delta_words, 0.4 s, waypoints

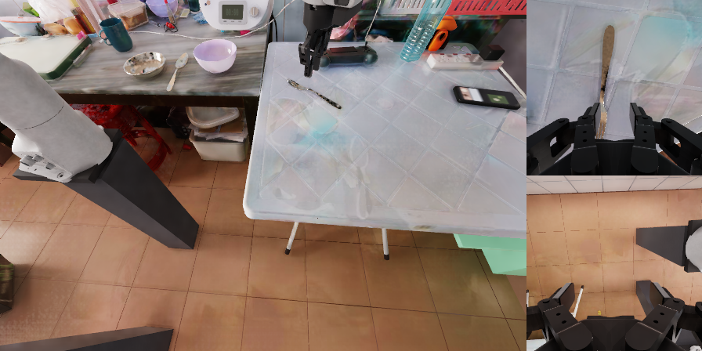R -212 142 -167, -5 100 2, -99 -5 11, 85. L 128 338 578, 3 100 -2, -60 1 -80, 34. Camera 441, -3 84 54, 100 3 0

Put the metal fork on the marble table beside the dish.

L right 18 down 39 away 3 tipaway 1 cw 6 tipleft 2 close 1
